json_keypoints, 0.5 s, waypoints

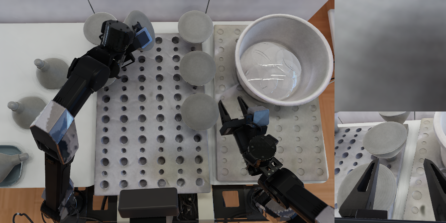R 285 -192 189, 93 24 -29, 19 -96 -20, 56. L 497 118 157, 73 -4 -68, -62 -46 -64, 32. Camera 126 -9 868, 20 -1 -98, -2 -100 1
{"right": {"points": [174.2, -221.1, 223.7, 278.1, -155.6, 196.5, 292.4, -228.6, 181.3]}, "left": {"points": [408.9, 123.0, 238.5, 480.2, 105.8, 140.0, 512.8, 129.7, 173.3]}}

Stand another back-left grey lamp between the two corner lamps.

{"right": {"points": [174.2, -221.2, 223.7, 278.1, -155.3, 196.8, 292.6, -229.1, 181.3]}, "left": {"points": [438.8, 67.9, 163.1, 542.0, 64.1, 101.1, 546.3, 81.1, 110.5]}}
